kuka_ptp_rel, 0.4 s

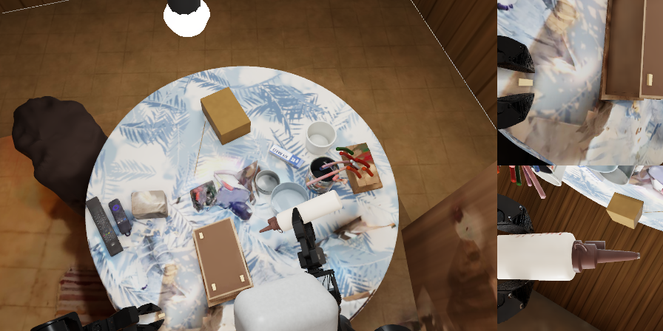R joints 21 -30 38 -124 115 36 9, 414 -115 277, 98 18 10, -17 44 88, 53. L joints 18 95 -54 -101 30 -28 -11, 167 335 25, 21 -62 -76, -95 -32 0, 27. Camera 72 58 1348, 42 -3 -91, -6 -100 0

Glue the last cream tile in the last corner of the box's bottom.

R: GRIP(13.1)
L: PTP_REL {A1 0.00, A2 -1.25, A3 0.41, A4 1.08, A5 -0.41, A6 0.16, A7 -0.56}
L: GRIP(28.0)
